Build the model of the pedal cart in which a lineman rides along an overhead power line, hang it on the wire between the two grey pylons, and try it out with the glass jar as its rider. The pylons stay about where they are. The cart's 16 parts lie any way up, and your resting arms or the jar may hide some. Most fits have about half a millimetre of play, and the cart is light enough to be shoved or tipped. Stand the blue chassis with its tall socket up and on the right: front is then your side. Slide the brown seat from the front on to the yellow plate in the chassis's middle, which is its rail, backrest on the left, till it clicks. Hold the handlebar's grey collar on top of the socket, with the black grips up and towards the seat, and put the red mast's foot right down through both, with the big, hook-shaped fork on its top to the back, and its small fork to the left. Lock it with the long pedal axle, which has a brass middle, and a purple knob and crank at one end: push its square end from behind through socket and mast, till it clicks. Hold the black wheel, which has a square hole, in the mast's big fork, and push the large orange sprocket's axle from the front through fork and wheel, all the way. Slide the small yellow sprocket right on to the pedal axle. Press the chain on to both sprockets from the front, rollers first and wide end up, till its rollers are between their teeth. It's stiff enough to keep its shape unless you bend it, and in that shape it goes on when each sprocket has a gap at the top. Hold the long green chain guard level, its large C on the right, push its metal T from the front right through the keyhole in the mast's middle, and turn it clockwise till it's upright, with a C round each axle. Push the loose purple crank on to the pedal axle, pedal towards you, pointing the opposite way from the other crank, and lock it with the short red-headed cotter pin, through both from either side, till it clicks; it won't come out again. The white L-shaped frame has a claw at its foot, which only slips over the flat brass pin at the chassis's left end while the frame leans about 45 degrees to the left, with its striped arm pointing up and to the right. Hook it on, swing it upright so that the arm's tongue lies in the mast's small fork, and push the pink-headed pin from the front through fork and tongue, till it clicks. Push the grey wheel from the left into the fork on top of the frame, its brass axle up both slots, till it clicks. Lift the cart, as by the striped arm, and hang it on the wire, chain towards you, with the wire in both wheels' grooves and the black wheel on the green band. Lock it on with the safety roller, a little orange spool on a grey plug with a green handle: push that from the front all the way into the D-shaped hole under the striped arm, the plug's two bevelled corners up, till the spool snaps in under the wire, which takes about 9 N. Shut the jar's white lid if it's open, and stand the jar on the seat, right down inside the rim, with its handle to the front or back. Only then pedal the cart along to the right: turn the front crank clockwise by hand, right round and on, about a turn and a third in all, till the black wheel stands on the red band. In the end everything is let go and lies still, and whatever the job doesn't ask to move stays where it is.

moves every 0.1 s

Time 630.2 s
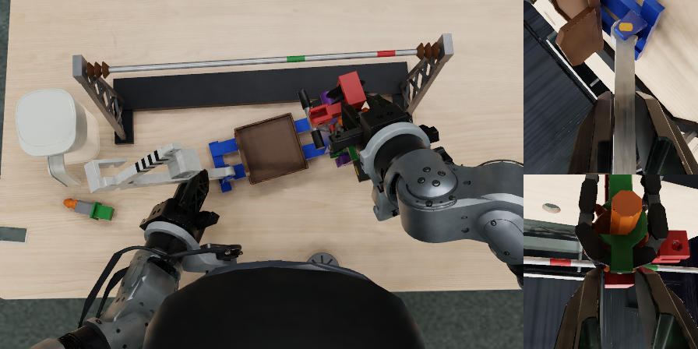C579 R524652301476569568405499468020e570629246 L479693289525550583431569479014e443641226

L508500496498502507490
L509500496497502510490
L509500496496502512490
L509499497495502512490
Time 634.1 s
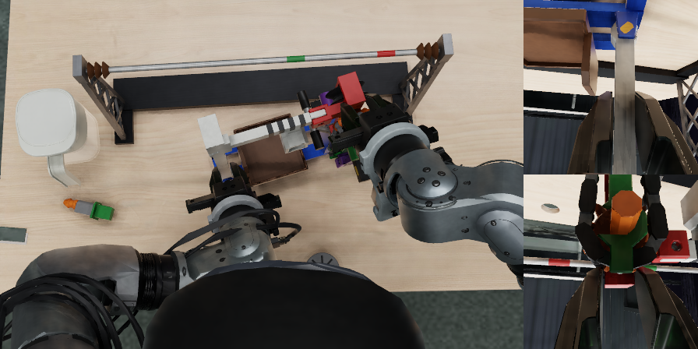C579 R524652301476569568406499467020e570629246 L487689290478569569405500469014e455640252

L503502499e505497508
L503502498
L503502499500502499490
L503502499
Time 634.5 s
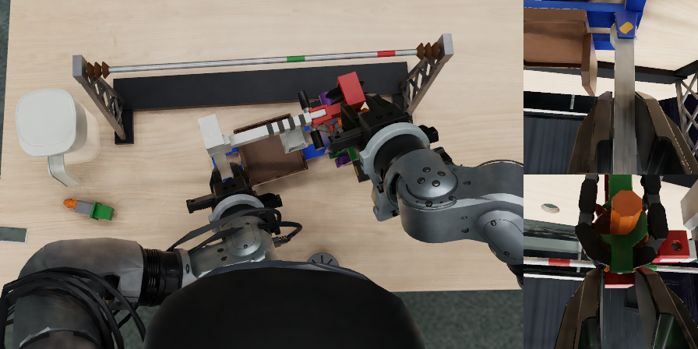C579 R524652301476569568405499467020e570629246 L487689290477569568405499469014e456639254

L503502499
L504502499
L504502498
L504502498
L504501499
L504502499
L504502498
L503501499500501500490
L502500500500499499490
L501500500500499500519
L501500500500499500519
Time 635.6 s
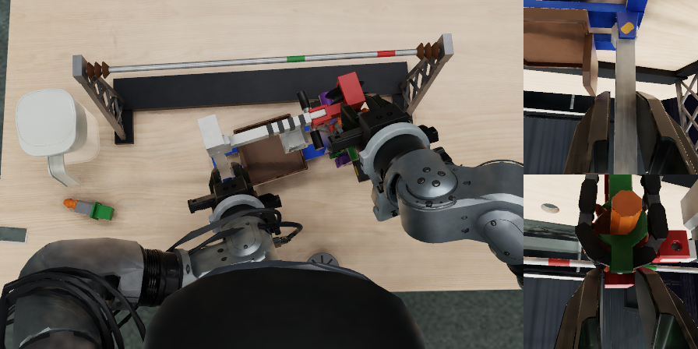C579 R524652301476569568406499467020e570629246 L487689290477569568405500469017e456639254

L501500500500499500515
hold
hold
hold
hold
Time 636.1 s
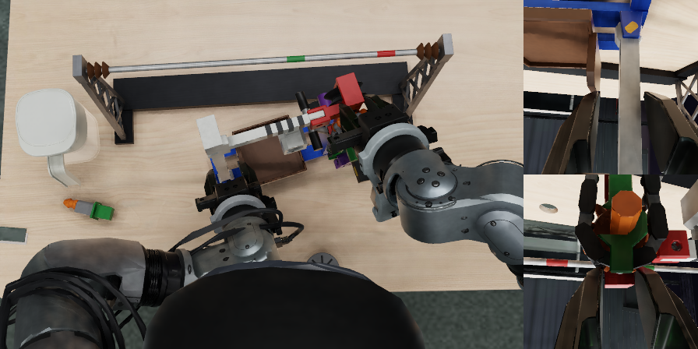C579 R524652301475569568406499467020e570629246 L487689290477570568405500468032e457639254

L501500500
L501499499
L502496496
L503494493
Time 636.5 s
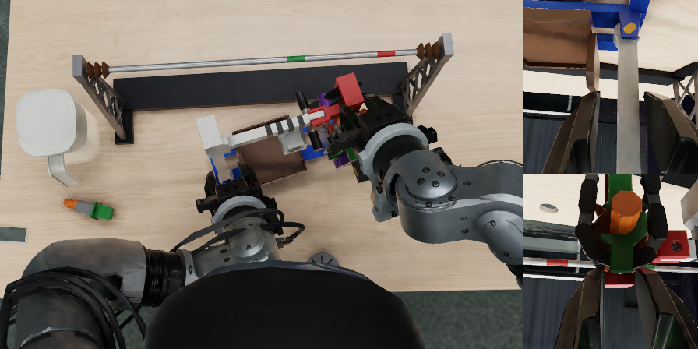C579 R524652301475569568406499467020e570629246 L487689289476570567406499467032e457639253

L506489489
L506485487
L506486488e494508484
L504488490
